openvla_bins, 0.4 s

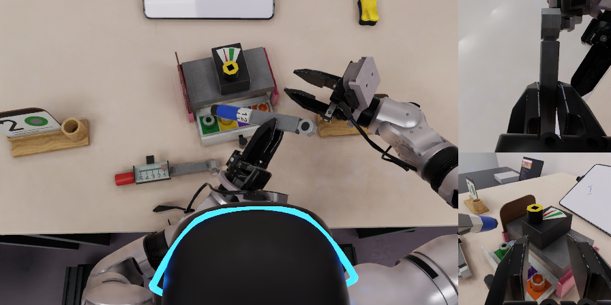R 108 -114 582, -87 -42 25, 48 -83 28, 31. L 70 -37 530, 52 -83 -21, 63 21 75, 14. Camera 671, 0 -30 -95

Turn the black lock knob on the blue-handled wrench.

128 128 128 128 128 128 87 108 105 138 147 45 79 0
